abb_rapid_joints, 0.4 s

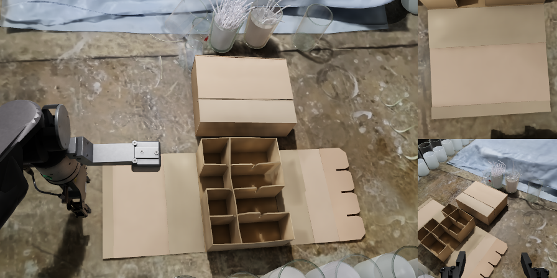R joints -43 49 74 -117 41 53 70, 324 -389 371, 69 52 -51, 54 -83 -12, 70. L joints -56 54 72 -89 3 27 -74, 422 246 68, -1 -15 -99, -100 5 0, 50. Camera 163 192 859, 40 -21 -89, -14 -97 17
T_ROB_R: MoveAbsJ [-42.9,49.5,74.3,-116.9,41.4,53.0,69.7], vmax, fine, tool0;
T_ROB_R: g_MoveTo 70.4;
T_ROB_L: MoveAbsJ [-56.1,54.2,71.7,-88.9,2.7,27.1,-74.0], vmax, fine, tool0;
T_ROB_L: g_MoveTo 49.9;

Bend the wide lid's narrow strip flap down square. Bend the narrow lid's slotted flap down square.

T_ROB_R: MoveAbsJ [-29.2,52.7,53.2,-112.6,38.1,47.1,68.7], vmax, fine, tool0;
T_ROB_L: g_MoveTo 48.7;
